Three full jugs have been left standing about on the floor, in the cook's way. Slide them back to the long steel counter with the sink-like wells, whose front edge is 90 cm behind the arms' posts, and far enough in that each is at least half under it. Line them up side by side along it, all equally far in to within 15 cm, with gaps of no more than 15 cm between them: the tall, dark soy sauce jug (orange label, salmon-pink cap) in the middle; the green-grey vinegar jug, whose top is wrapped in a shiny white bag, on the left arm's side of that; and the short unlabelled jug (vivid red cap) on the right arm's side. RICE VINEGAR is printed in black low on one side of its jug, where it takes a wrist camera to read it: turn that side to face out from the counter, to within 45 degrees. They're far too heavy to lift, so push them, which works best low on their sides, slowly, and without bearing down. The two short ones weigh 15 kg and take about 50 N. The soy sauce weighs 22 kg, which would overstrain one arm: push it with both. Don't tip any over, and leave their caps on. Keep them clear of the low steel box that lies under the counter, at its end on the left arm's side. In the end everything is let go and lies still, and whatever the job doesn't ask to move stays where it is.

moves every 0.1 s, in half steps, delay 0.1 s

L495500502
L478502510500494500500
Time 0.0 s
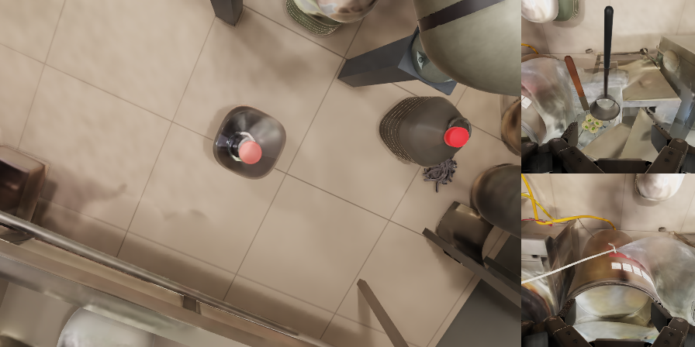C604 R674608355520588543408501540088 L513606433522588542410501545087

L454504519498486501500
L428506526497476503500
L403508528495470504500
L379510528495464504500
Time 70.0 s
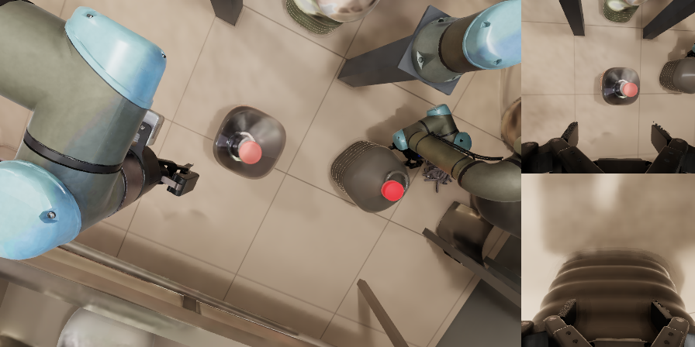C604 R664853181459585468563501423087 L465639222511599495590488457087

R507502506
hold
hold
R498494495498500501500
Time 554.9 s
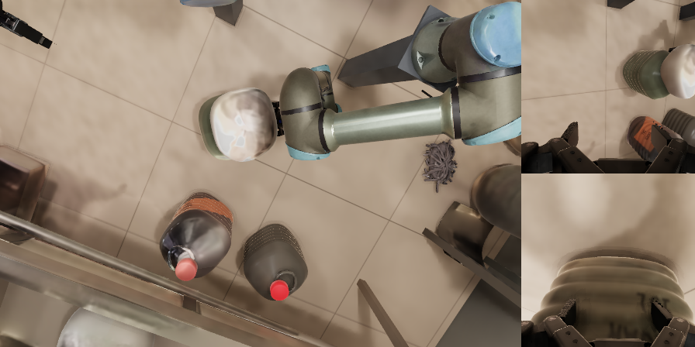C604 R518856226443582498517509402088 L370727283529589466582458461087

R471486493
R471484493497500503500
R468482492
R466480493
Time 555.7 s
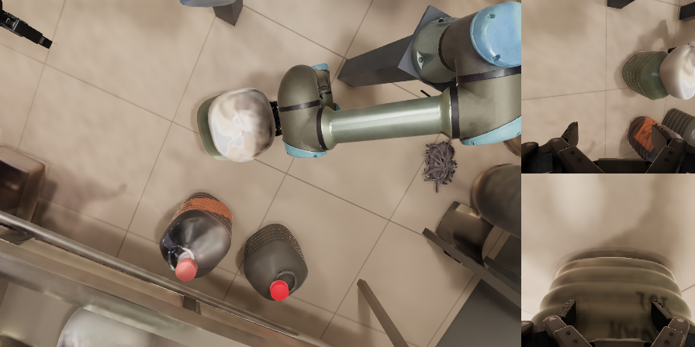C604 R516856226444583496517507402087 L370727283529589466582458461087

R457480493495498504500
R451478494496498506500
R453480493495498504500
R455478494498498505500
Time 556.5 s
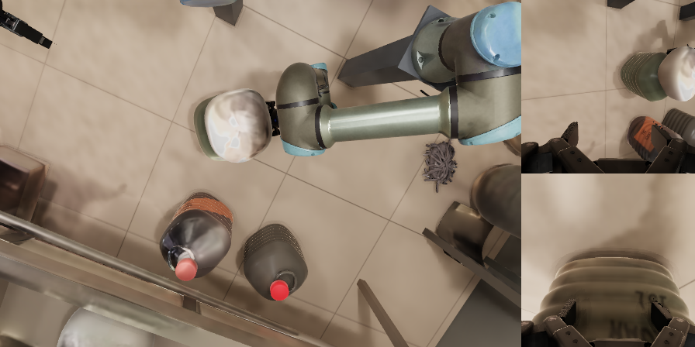C604 R514855226444583494518505402087 L370727283529589466582458461087

R453482493495498504500
R456480496496498506500
R453482493496496506500
R456480496498498505500
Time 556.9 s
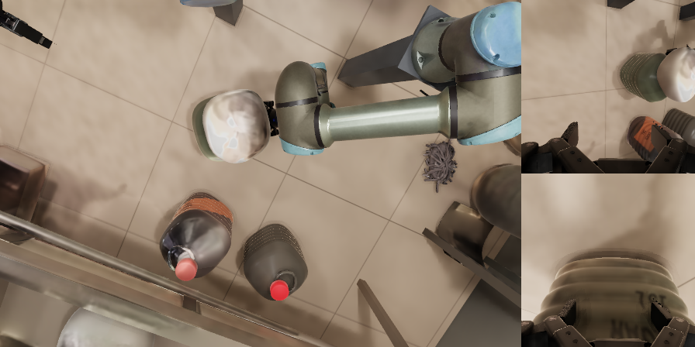C604 R512855226444583493519504402087 L370727283529589466582458461087

R458484495
R465482496
R460486494
R500500500500500500500
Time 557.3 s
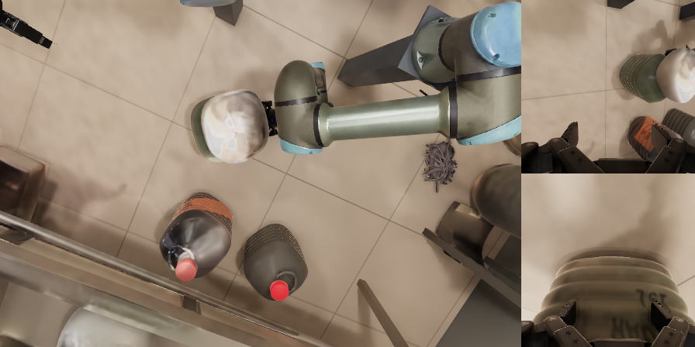C604 R510854226444583492520504402087 L370727283529589466582458461087

R500500500
R507498501
R505498502
hold
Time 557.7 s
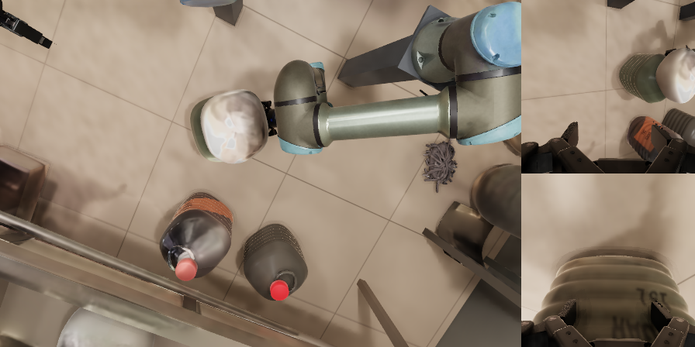C604 R510854226445583492520504402087 L370727283529589466582458461087

R492492497499502503500
R481484493500504504500
R479482492500504504500
R480484494
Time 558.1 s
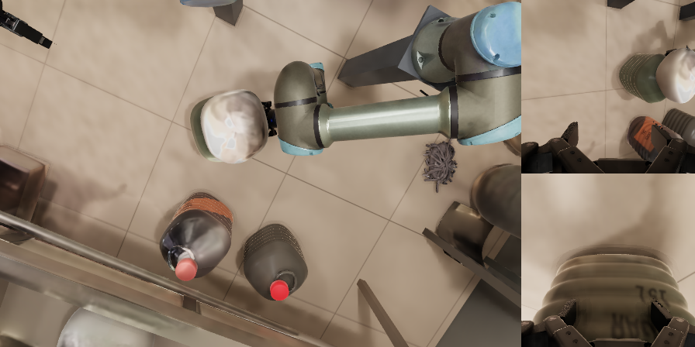C604 R509853225444582493518504402087 L370727283529589466582458461087

R478484495
R475482494
R471482493
R469482494
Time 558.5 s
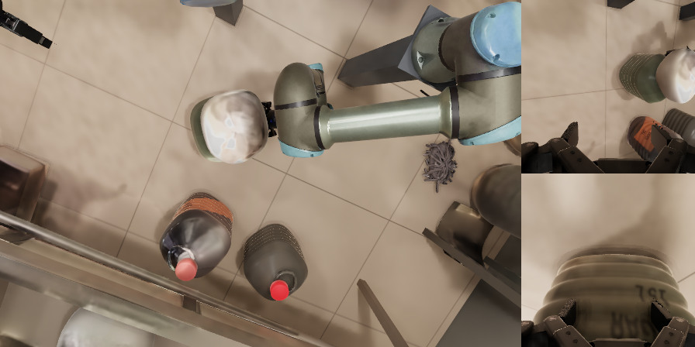C604 R509853225444583494518504402087 L370727283529589466582458461087

R464482492
R460480494496500506500
R460480494495500504500
R454478495496500506500
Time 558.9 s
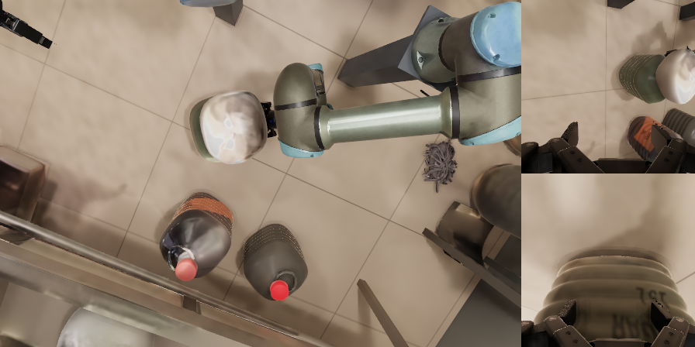C604 R509853225445583493518504402087 L370727283529589466582458461087

R456482496495500504500
R500500500500500500500
R500500500
R506502499
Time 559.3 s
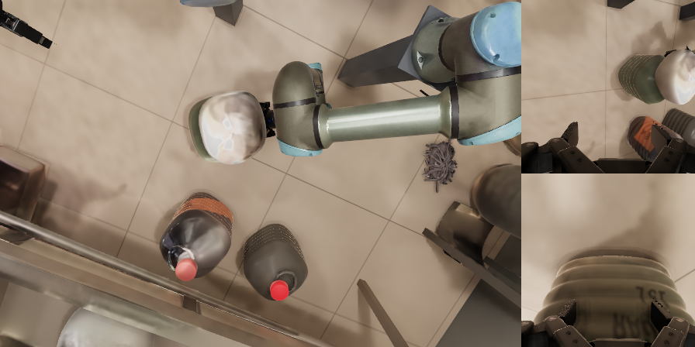C604 R508853225446584493518503402087 L370727283529589466582458461087

R505502498
R504502500
R490492498498502505500
R481486493497504508500
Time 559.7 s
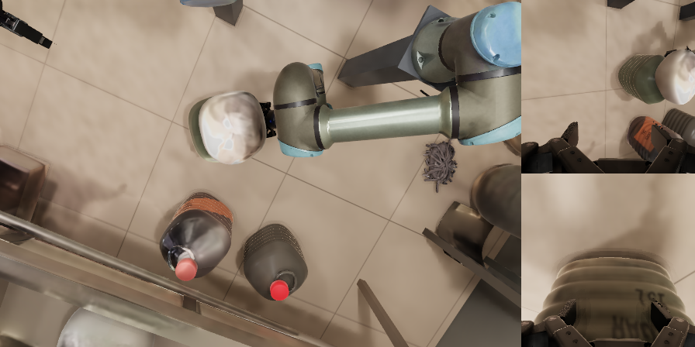C604 R509853224445583493518503402087 L370727283529589466582458461087

R479484492499504507500
R486490493
R484490494
R481486493
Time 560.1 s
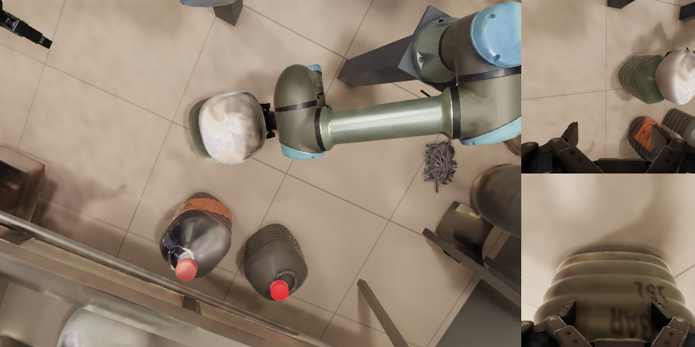C604 R508852224443582494516504401088 L370727283529589466582458461087

R480486494
R475484494
R473484494497500503500
R469484494
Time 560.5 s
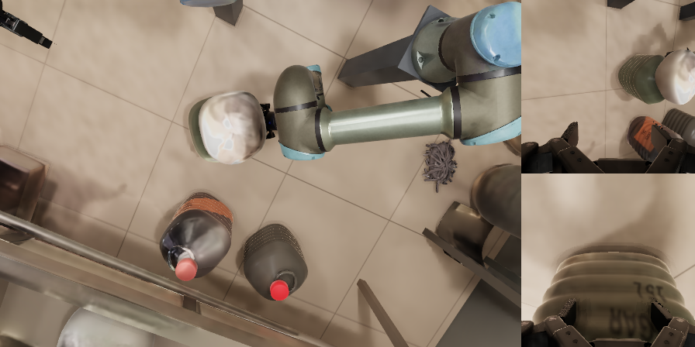C604 R508852223444583494516504401087 L370727283529589466582458461087

R460480494495500504500
R459482492495500502500
R500500500500500500500
R500500500
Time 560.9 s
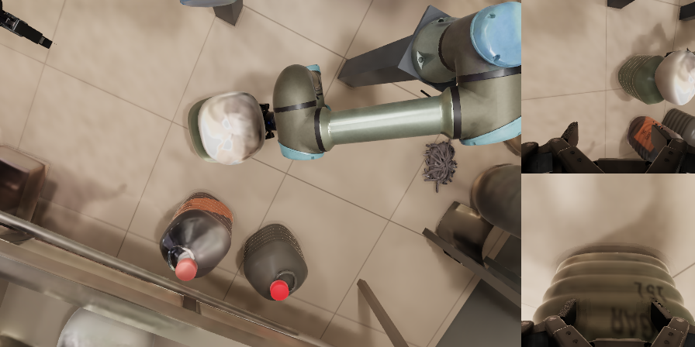C604 R507852223445583493516502401087 L370727283529589466582458461087

R504502500
R504502498
R504502500
R490492498499500503500
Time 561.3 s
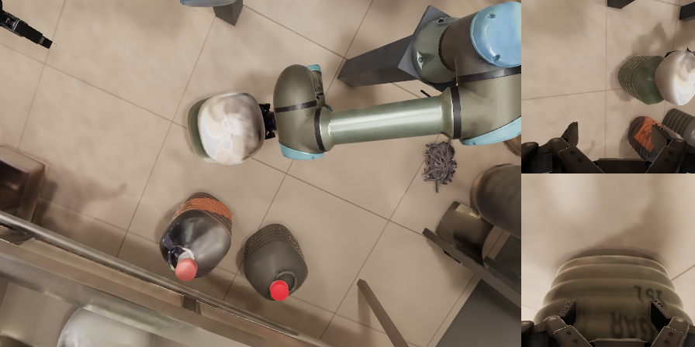C604 R508852223445583493517503401087 L370727283529589466582458461087

R480486496498498505500
R479484496
R479486498
R483486497
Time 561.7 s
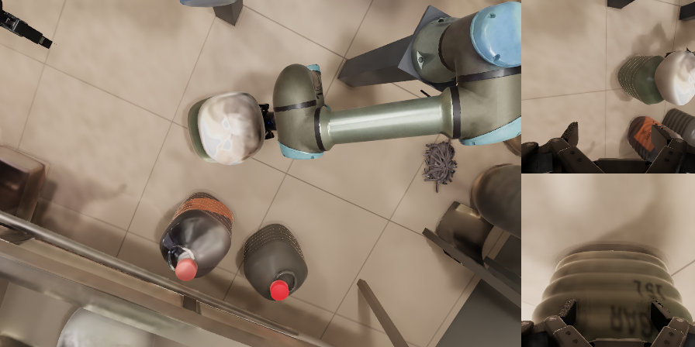C604 R506851223443582492517502402087 L370727283529589466582458461087

R480486496
R476484495
R474484496
R472484495
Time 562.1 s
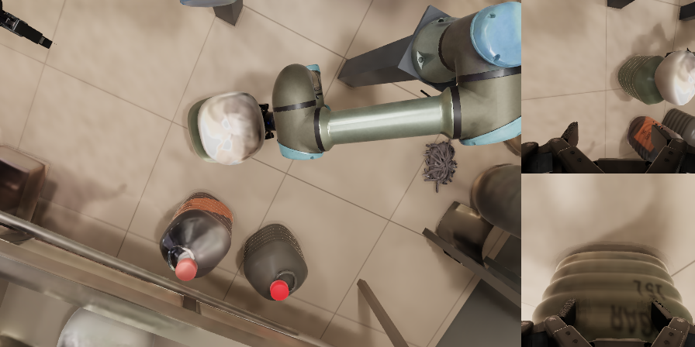C604 R506851223445583492517502402088 L370727283529589466582458461087

R469482494
R467482495
R466480493498500505500
R466480493496498506500
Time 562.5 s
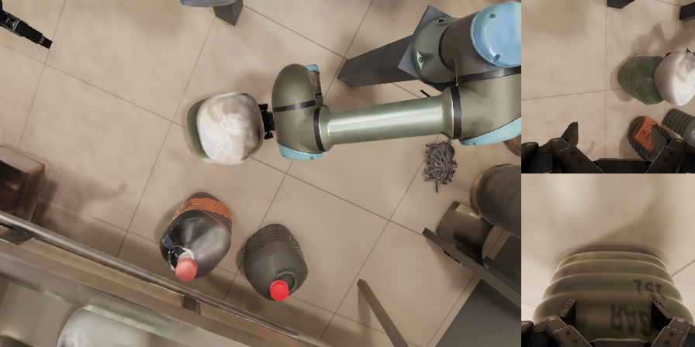C604 R505851223445583493517503402088 L370727283529589466582458461087

R464480494496498506500
R463480495498498505500
R458478495498498505500
R458480495498498505500
